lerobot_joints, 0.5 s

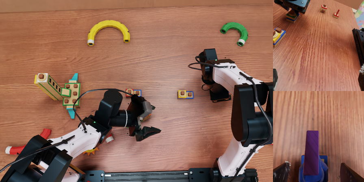R joints 3 112 64 -45 31 94, 317 -319 30, -2 -52 -85, -100 1 2, 58. L joints -33 86 24 29 51 8, 198 -32 118, 3 -94 -35, -94 -14 30, 92. Camera 19 24 908, 34 1 -94, -2 -100 -1
{"right_j1.pos": 3.4, "right_j2.pos": 111.7, "right_j3.pos": 63.6, "right_j4.pos": -45.2, "right_j5.pos": 31.1, "right_j6.pos": 94.0, "right_grip.pos": 63, "left_j1.pos": -32.7, "left_j2.pos": 86.1, "left_j3.pos": 23.6, "left_j4.pos": 29.0, "left_j5.pos": 50.9, "left_j6.pos": 7.7, "left_grip.pos": 100}

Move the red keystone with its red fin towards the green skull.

{"right_j1.pos": 5.9, "right_j2.pos": 106.7, "right_j3.pos": 69.2, "right_j4.pos": -52.1, "right_j5.pos": 30.9, "right_j6.pos": 96.8, "right_grip.pos": 63, "left_j1.pos": -32.7, "left_j2.pos": 86.4, "left_j3.pos": 23.6, "left_j4.pos": 29.2, "left_j5.pos": 50.9, "left_j6.pos": 7.7, "left_grip.pos": 100}
